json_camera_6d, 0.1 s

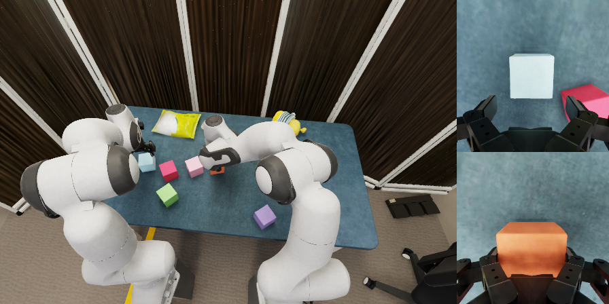R -57 56 1198, 0 54 84, 19 82 -53, 65. L -410 20 1143, -1 54 84, 98 -15 11, 85. Camera 1099, 1 -54 -84
{"right": {"position": [-0.057, 0.056, 1.198], "rotation": [0.982, -0.158, 0.106, 0.190, 0.825, -0.532], "gripper": 0.065}, "left": {"position": [-0.410, 0.020, 1.143], "rotation": [-0.184, -0.830, 0.527, 0.983, -0.150, 0.106], "gripper": 0.085}}

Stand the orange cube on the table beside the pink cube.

{"right": {"position": [-0.055, 0.058, 1.204], "rotation": [0.982, -0.153, 0.111, 0.189, 0.824, -0.534], "gripper": 0.026}, "left": {"position": [-0.404, 0.026, 1.140], "rotation": [-0.201, -0.823, 0.532, 0.980, -0.164, 0.116], "gripper": 0.085}}
